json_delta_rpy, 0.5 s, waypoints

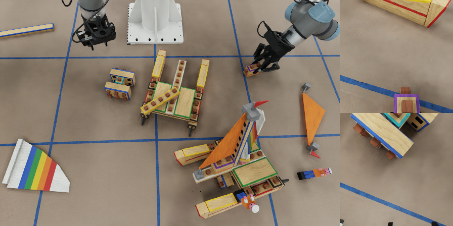R 226 -231 108, -8 -14 -99, 43 -90 9, 54. L 299 430 33, 14 -48 -86, -96 -27 -1, 32. Camera 851 -9 816, -41 6 -91, 5 100 5

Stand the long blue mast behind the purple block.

{"right": {"position": {"x": -124.3, "y": -168.8, "z": -16.4}, "rotation": {"roll": -0.9, "pitch": 5.7, "yaw": 44.5}}, "left": {"position": {"x": 0.2, "y": -0.3, "z": -0.3}, "rotation": {"roll": 0.0, "pitch": 0.4, "yaw": -0.4}, "grip": 0.00}}
